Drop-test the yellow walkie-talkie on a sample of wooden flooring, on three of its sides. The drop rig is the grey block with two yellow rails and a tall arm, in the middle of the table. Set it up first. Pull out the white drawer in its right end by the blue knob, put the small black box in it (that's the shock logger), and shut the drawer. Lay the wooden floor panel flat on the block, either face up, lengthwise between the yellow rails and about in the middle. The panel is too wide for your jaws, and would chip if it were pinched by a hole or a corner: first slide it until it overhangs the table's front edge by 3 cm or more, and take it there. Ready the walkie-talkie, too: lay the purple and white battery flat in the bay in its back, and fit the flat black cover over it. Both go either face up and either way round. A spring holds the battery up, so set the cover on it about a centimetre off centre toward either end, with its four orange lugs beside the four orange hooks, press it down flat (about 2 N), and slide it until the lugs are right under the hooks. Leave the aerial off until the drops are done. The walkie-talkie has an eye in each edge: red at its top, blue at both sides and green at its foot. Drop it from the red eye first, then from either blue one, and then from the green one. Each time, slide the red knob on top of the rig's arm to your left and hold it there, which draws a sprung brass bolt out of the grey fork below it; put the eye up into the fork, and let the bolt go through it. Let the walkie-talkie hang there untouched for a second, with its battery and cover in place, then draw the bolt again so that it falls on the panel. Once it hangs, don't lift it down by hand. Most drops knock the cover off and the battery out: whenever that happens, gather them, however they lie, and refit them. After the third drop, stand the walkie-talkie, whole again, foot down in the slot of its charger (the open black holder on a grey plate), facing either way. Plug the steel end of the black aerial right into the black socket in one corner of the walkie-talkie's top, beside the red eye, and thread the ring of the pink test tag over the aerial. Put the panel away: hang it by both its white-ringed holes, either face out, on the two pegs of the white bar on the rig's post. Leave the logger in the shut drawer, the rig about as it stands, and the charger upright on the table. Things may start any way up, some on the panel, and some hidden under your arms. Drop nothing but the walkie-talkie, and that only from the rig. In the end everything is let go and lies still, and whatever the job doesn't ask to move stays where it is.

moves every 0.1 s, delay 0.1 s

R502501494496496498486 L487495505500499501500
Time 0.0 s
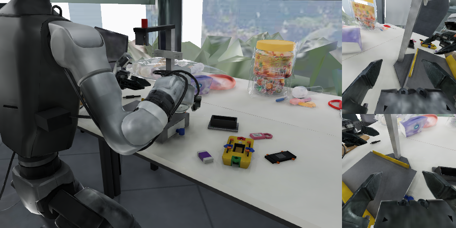C523 R505571436495546588600509501086e484555359 L480568470595525482486481403086e401559448

R504503488493492496486 L473490509501498503500
R505504485491491496493 L467485510500498503500
R505504486491491496486 L468490512500497505500
R505503485491491496486 L467497516500496508500
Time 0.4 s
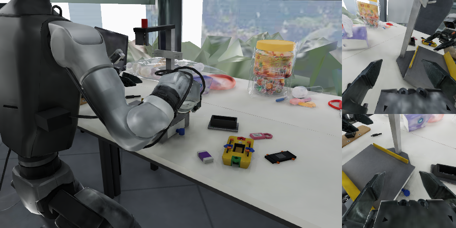C523 R507572432489554584599506509070e487551357 L471566473594530485490482402086e395557449

R505504485491491496492 L466502519501494510500
R506504485491491496491 L465503520501494510500
R507504485490490495492 L464504521501493510500
R507503484490490495495 L464504522501493510500
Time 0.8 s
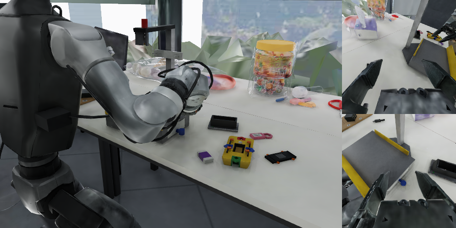C523 R508573427483563575598502520054e491545355 L459568479590542491499483402086e387554451

R507503484491491495500 L464504522501493510500
R507503484491491495500 L463504522501493511500
R507503484491491495500 L462505523501492511500
R506502490494494497500 L461505524502492511500
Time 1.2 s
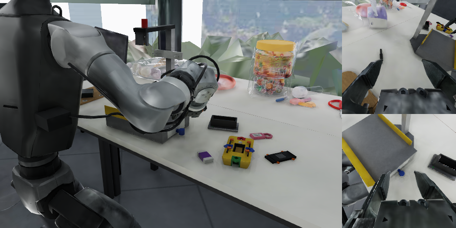C523 R510574421478573565595500532051e494540355 L447569486584553498508485401086e381549451

R504501495497498498500 L461506525502492511500
R503499499 L461506525502492511500
R503499499 L460505525502492511500
R503499499 L459505525502492512500
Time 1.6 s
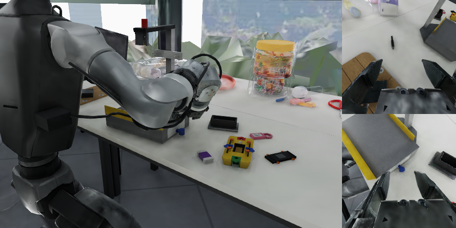C523 R510575420476575562593499536051e495538355 L434572493577564505517488402086e376545452

R504499499 L462504524503492511500
R503499499 L472503518502494508500
R503499500 L476502515502494506500
R502499500 L477501515502495506500
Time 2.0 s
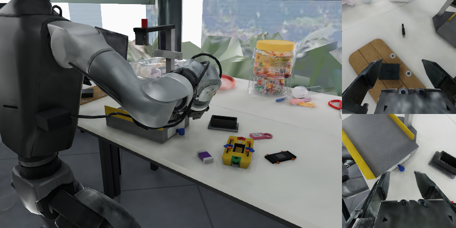C523 R511575420477576561593499536051e495538355 L424574499568572511524492403086e374541453

R502499500 L477500514502495506500
L480500513501495506500
L483500510501496505500
L485500509501497504500
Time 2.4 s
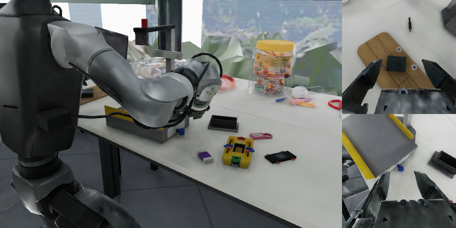C523 R511575420478576561593499536051e495538355 L418575502563576514529494404086e373539453

L486500508501497503500
L486500508501497503500
L487499508502497504500
L487499508501497504500
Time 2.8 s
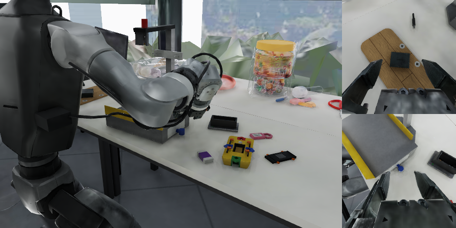C523 R511575420478576561593499536051e495538355 L415575503561578516530496405086e373539453

L489499506501498503500
L492498505
L494497504
L494497504
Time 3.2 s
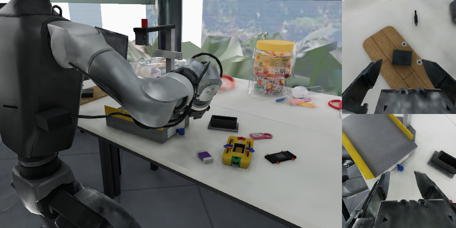C523 R511575420478576561593499536051e495538355 L414576504560579516531496405086e373538454

L494497504
L494497504
L495498503
L497498502
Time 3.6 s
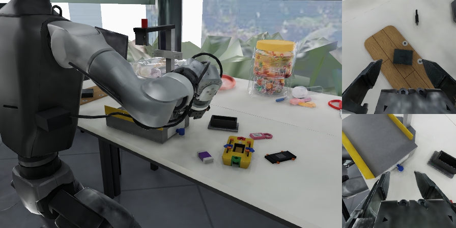C523 R511575420478576561593499536051e495538355 L413575505559579517531497405086e373538454

L498499501
hold
hold
hold
R498509503500500500486 L504510499500502499489
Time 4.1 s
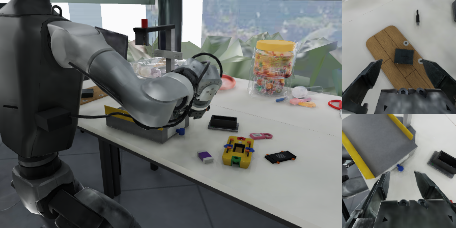C523 R511575420478576561593499536051e495538355 L412575505559579518532498405086e373538454

R496517506500500501486 L508517498500504499489
R495519507500500501492 L510518498500505499493
R496518505500500500492 L509517498500505499492
R497515504500500500493 L508515498500504499493
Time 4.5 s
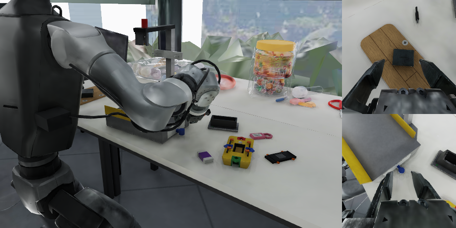C523 R510579421477575562594499535036e494541356 L414579505560579516529497404074e374540454

R497513504 L507513498500503499500
R497511504 L506510499
R497508503 L505507499
R497508502 L505507499
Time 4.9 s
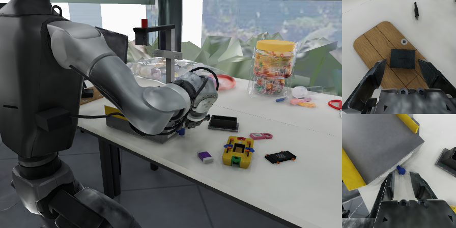C523 R510583422477575562594499535031e494543357 L416583504561578514526497403069e376542454

R497508503 L506508499
R497509503 L506509500
R497508503 L506508500
R497506502 L504505500
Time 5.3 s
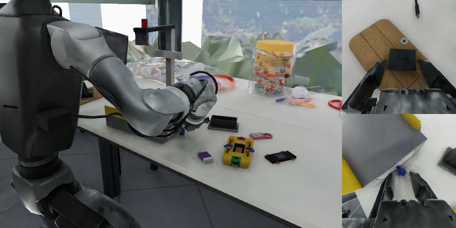C523 R510585423478576562594499535031e493544358 L417586504561578513526496403069e377543454

R497503502 L504502499
R497502501500499500469 L504501499501501500460
R497502501500499500469 L504501499501501500460
R498501501500499500484 L504501499500501500460
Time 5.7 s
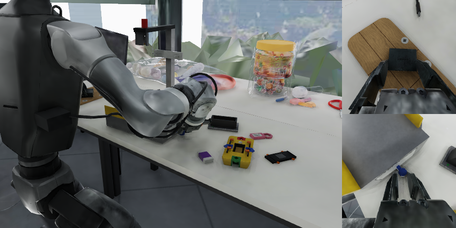C523 R510586423477576561594499535017e493544358 L417586505561578514526497403057e378543454

R498501501500499500484 L504501499500501499460
R498501501500499500484 L503501499500501499460
R498501501
R498501501
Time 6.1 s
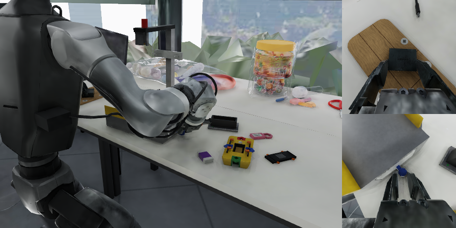C523 R510586423478576561593499535017e493544358 L417586505561578514525497403057e378543454

R498501501
R498501501
R498501500
R498501500
R498501500
R498501500
R498501500
R498501500
R498501500
R498501500
R498501500
R506501495 L503486496
R515501489 L506473494
R519501486 L517471485
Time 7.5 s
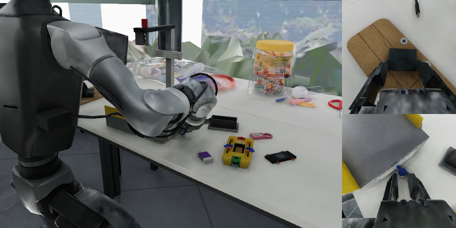C523 R510586423477575561593499537017e494544358 L418586504560579513525497403057e377543454

R520501485 L527473481
R518501487 L531481477502500499490
R518501487 L531484476
R517502487 L530486475501499500490
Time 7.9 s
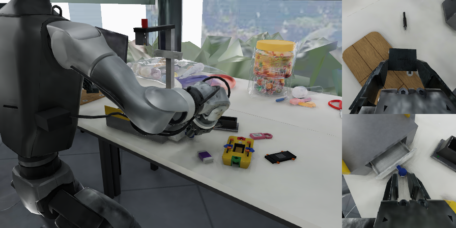C523 R517586419477575562593499537017e494543358 L426579496560579513526496403057e376543453

R517502486 L531487474
R512502490 L520490483
R512502489 L519493482502499500490
R513502488 L523493480
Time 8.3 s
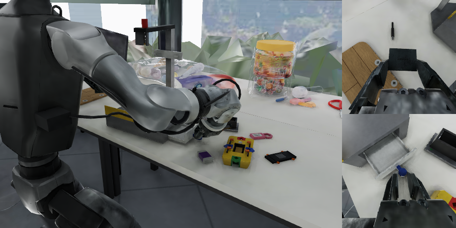C523 R521586416476575562593499537017e495542359 L435577488560579514527496404057e379546453

R516502486 L531491474
R511502489 L518493483
R506502492 L517495482
R502502495 L522495479501499501490
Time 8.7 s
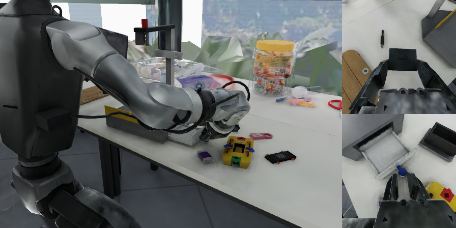C523 R525586414477575562593498537017e496542361 L444575481561578514528496404057e386550454

R501502496 L530493474
R501502496 L517496481
R501502496 L518497474
R501501496 L523496475500500500490
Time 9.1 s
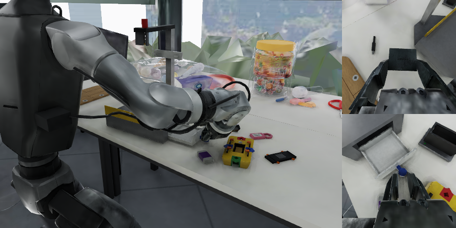C523 R526586414477575562593498537017e496542361 L452574474559579517529498404056e393551456

R501502496 L531494468
R501501497 L520497477
R501501497499501500516 L519498479e511493507
R501501498499501500516 L523496479500499501490e512489511
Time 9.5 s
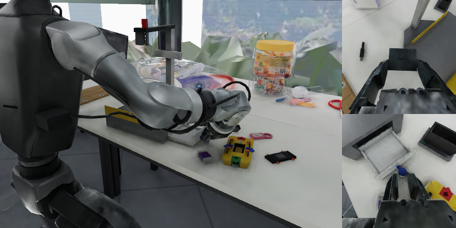C523 R526586413477575562593498536018e496541360 L461573466559579517529498404056e400552457

R500500499500500500513 L531495470
R500495505503498499500 L521499476
R499495505503499500500 L517500481
R500496504 L519498484e516495503
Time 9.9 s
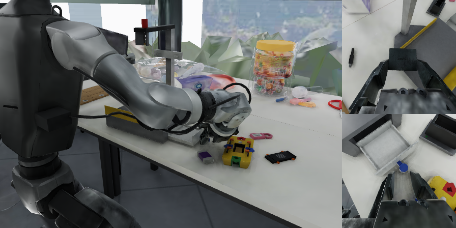C523 R526587412478577560594499535032e496541360 L469572459558579517529499404056e406550459

R500497503 L524496479500499499490e522494502
R500499502 L523498479
L524499477
Re502495499 L524498479
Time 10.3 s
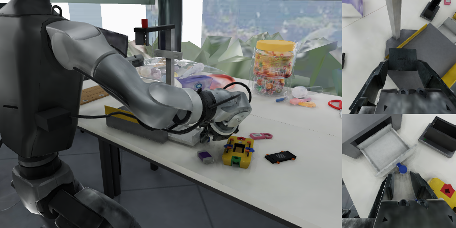C523 R526587412478576561594499535032e496541360 L477572451559579517530498405056e413549458

Re502495499 L524498482
L523498483
L515497491
L513499493502498499490
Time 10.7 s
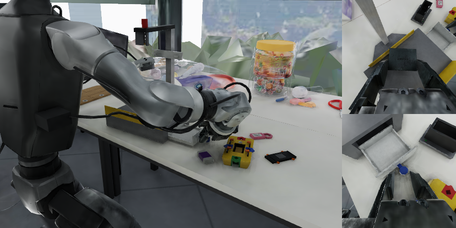C523 R526587413477575562593500536032e497540360 L485572444558580516530498405056e422550454

L514499493
L512498494
L511498495
L511497494
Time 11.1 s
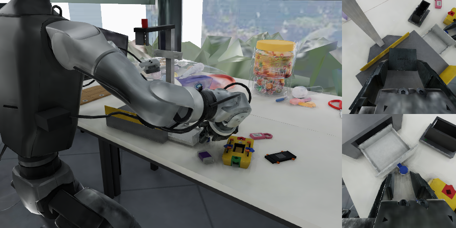C523 R526587412477575561593500536032e497540360 L488574441557580519532500405056e426550452

L511497493
L509497495
L506499497
L505501498
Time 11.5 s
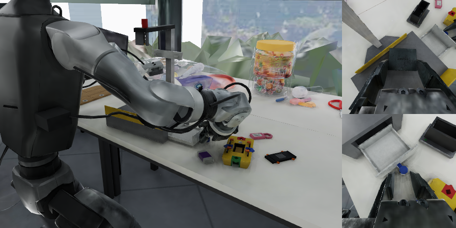C523 R526587412477575561593500536032e497540360 L490575440557580519532500405056e427550450

L504502498
L503504499
L503502499
L503499499
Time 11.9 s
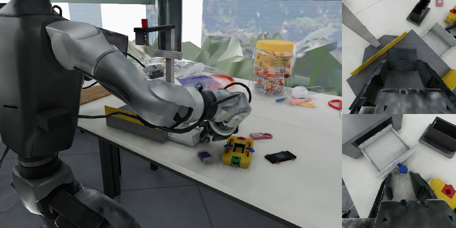C523 R526587412477575561593499536032e497540360 L491577439557580519532500405056e427550450

L503497500
L503497500500500499514
L503497499500500499514e502502496
L502497499500500499512e502502496
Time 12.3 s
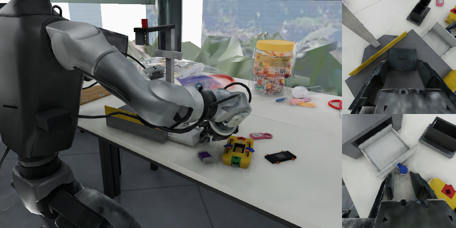C523 R526587412477575561593499536032e497540360 L491577439557580519532500405062e427551450

L502496500
L501497501
L501498500
L501498500
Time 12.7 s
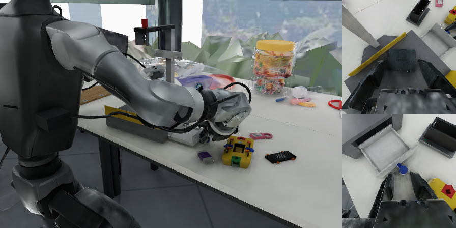C523 R526587412477575561593499536032e497540360 L491577439558580519532499405069e427551449

hold
hold
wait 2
R501485496 L497494500
R502471492 L494488500
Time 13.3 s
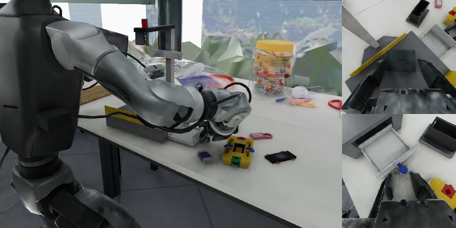C523 R526586412477576561594499535032e497539359 L491576439558579519532500405069e427551449

R500469492 L494487499499500500500
R487472496501500501509 L493487499
R476473496501500501509 L492487500499499501500
R473473499501501500505 L492488500
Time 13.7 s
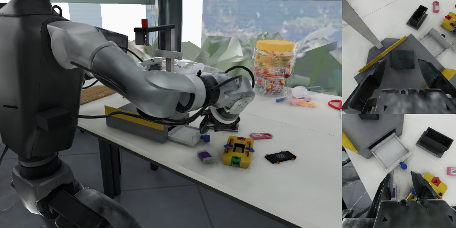C523 R525577408478577560594500535038e496534354 L490571440558579520533500406069e428550450

R470474507503501500515 L491494503499498501500
R468476512503502499515 L490499506499497501500
R465477512502502499508 L489502508499496501500
R467480518502502499519 L489503508498496501500
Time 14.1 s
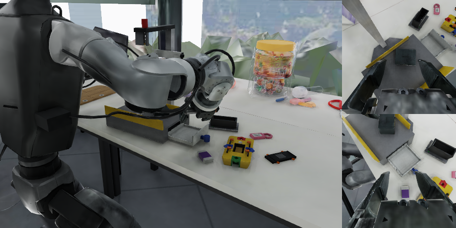C523 R514570409478576561594500533054e493528347 L487569441558579522535500406069e427550451

R468484522501503499518 L489503507498496500500
R468488524500503500510 L488504506498496501500e488497511
R470495526499503501507 L488504507499496501500e488496512
R473501528498503502506 L488504506499497501500
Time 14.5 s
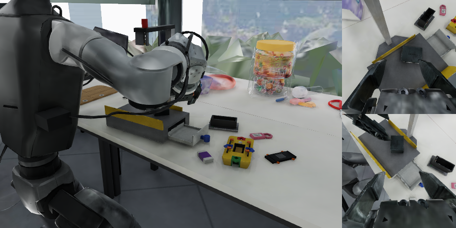C523 R503562418482574564595496531074e494527349 L483569445557578525541500409069e423550453

R475507528496504503500 L490503504498497500500
R481514524495503503500 L487504507498496501500
R488518521494503503500 L485504512498494501500
R494519521495503502500 L484504514498494501500
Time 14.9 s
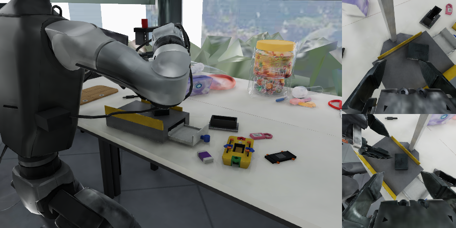C523 R495562431483574565596496529078e500531361 L479570448555578528545500411069e418550456

R497516523496503502500 L484503513498494501500
R499513513496502501500 L484503513499494501500
R501509504497502500500 L483503514499493501500
R502505499e501495499 L478504519498491501500
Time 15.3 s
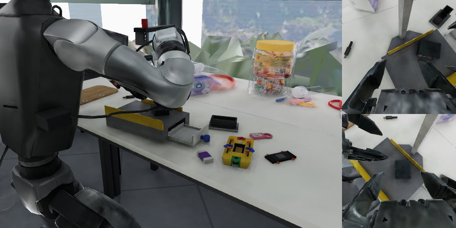C523 R494565437483575564596499527078e502535369 L474571452554578531551499414069e412551457

Re501495498 L472505524498489501500
L469504527498488501500
R498500503 L469503527498488500500e465489509
L470503527498488500500e464485509
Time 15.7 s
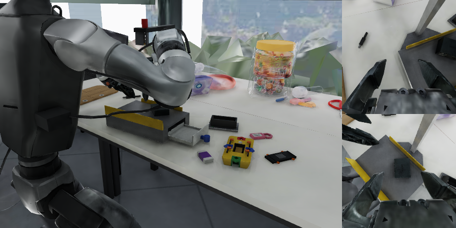C523 R494566437484576563596499526078e502534369 L464572461548579538562500422069e403551458

L471504526497488500500
L471506523497489500500
L470504527498488500500
L470503528499488499500
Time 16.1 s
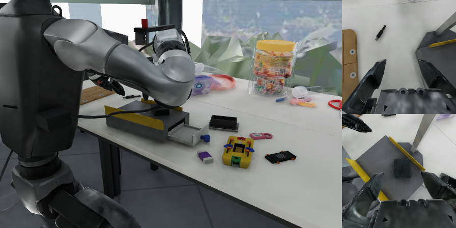C523 R494566437484576563596499526078e502534369 L454574470542580543572499431069e391546459

L470503529499487499500e471483497
L469504531500486499500e473483496
L469504532500486500500
L468505532499486500500
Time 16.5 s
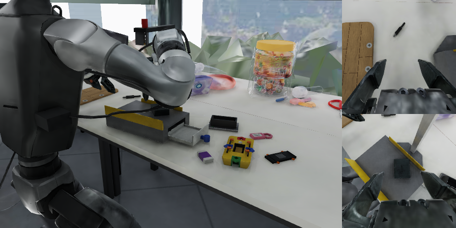C523 R494566437484576563597498526078e503534369 L443576479536580548581498442069e381541458

L467503534500486500500
Re501495498 L466503534500486500500
Re501495498 L466502534501486500500
L466502534501486500500e490499492
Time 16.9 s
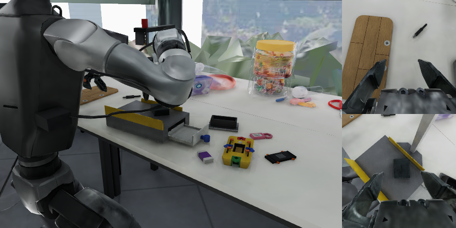C523 R494566437484576563597498526078e503534369 L433578489529581551589498454069e375538455

L468502532501487500500e493502492
L475501524501490501500
L476501521501491502500
L478502518501492501500
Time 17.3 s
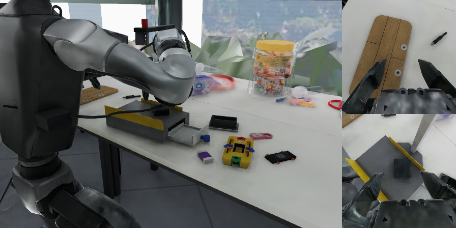C523 R494566437484576563596498526078e503533368 L425579497523581554594497466069e373538453

L478502518501492502500
L481500516501493502500e500505497
L483500514501494501500e501507497
L484500512501495501500
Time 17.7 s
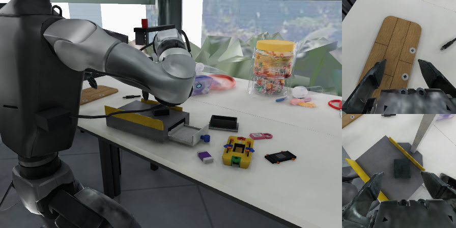C523 R494566437484576563596499526078e503533368 L420580502519581555596496473069e372538453

L484499511501496502500
L486501509500496502500
L486501509500496502500e502505498
L486500509500496502500e502507498
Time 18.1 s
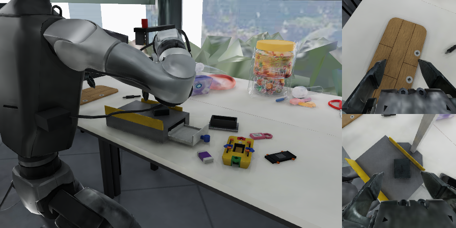C523 R494566437484576563596499526078e503533368 L418580504518581556597496475069e373540452

L488499508501497502500
L489499506501497502500
L492500504501498502500
L493500503
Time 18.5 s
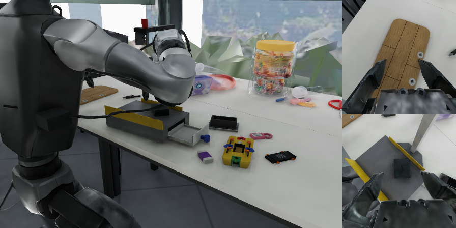C523 R494566437484576563596498526078e503533368 L416580505516581557597497477069e374542452

L493500503
L493500502
L494500502
L496500501
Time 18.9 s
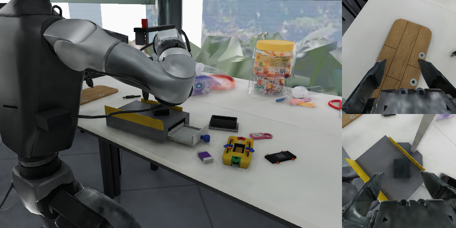C523 R494566437484576563596498526078e503533368 L415580506515581557597498477069e373542452

L498500501
hold
hold
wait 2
R500505503500499500489
